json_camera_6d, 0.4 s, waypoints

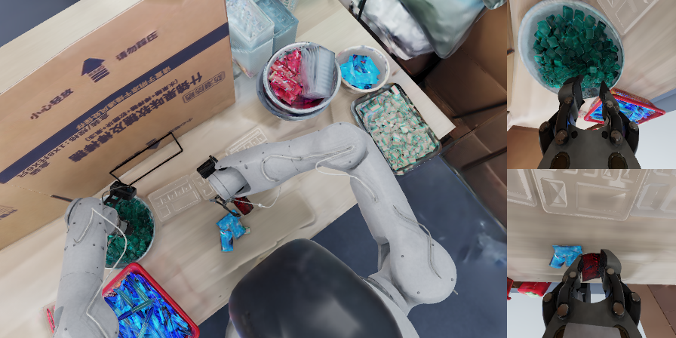R -59 83 1252, -1 24 97, 75 -63 17, 29. L -389 180 1178, 0 25 97, 95 31 -8, 27. Camera 1306, 0 -25 -97
{"right": {"position": [-0.059, 0.083, 1.252], "rotation": [-0.657, -0.733, 0.178, 0.754, -0.635, 0.168], "gripper": 0.029}, "left": {"position": [-0.389, 0.180, 1.178], "rotation": [0.320, -0.917, 0.241, 0.948, 0.309, -0.081], "gripper": 0.027}}

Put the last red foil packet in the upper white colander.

{"right": {"position": [-0.012, -0.016, 1.201], "rotation": [-0.677, -0.717, 0.166, 0.736, -0.655, 0.170], "gripper": 0.000}, "left": {"position": [-0.379, 0.181, 1.178], "rotation": [0.319, -0.917, 0.240, 0.948, 0.308, -0.081], "gripper": 0.028}}
